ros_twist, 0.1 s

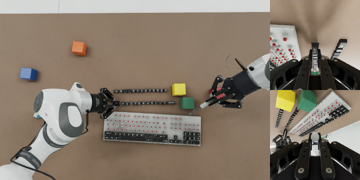R 488 -272 177, -41 57 -71, -82 -57 2, 15. L 489 91 32, 1 -62 -79, 100 1 0, 12. Camera 457 4 867, 11 0 -99, -1 -100 0

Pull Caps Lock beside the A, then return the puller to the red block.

right_twist: {linear: {x: 0.039, y: -0.119, z: -0.057}, angular: {x: 0.34, y: 0.18, z: -0.27}}
right_gripper: {position: 0.000}
left_twist: {linear: {x: 0.001, y: -0.009, z: -0.009}, angular: {x: 0.02, y: 0.01, z: 0.00}}
left_gripper: {position: 0.000}
